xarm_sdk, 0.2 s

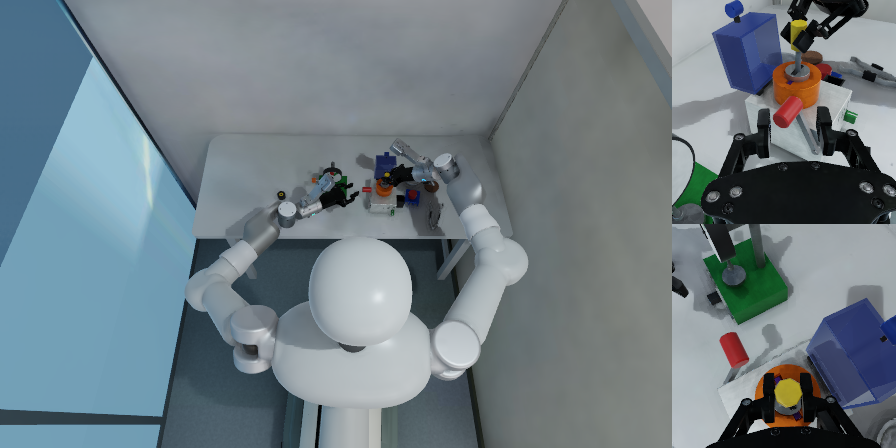R 640 -105 160, 32 67 -67, 90 -44 -1, 19. L 575 18 157, 54 -83 -14, -84 -55 1, 33. Camera -165 26 1303, 46 3 -89, 7 -100 0
right.set_servo_cartesian([640.1, -104.9, 160.3, -179.4, -47.9, 63.6])
right.set_gripper_position(227)
left.set_servo_cartesian([574.8, 17.9, 157.2, 177.2, -81.8, -53.9])
left.set_gripper_position(400)

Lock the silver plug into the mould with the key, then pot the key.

right.set_servo_cartesian([642.2, -105.8, 154.5, -179.5, -47.9, 63.1])
right.set_gripper_position(57)
left.set_servo_cartesian([574.8, 17.8, 157.1, 176.9, -81.8, -53.7])
left.set_gripper_position(387)
